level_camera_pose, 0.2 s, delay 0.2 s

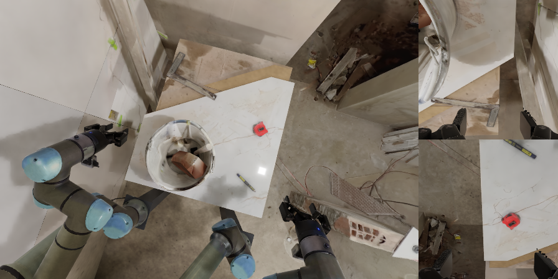R 311 691 -162, 16 86 49, -96 1 29, 87. L -360 733 104, 17 88 43, -94 2 33, 62. Camera 1139, -1 100 8, 100 1 0
R578673210516586549404501529087 L410683276517588543406502533062

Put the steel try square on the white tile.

L417702303518591537407503537062
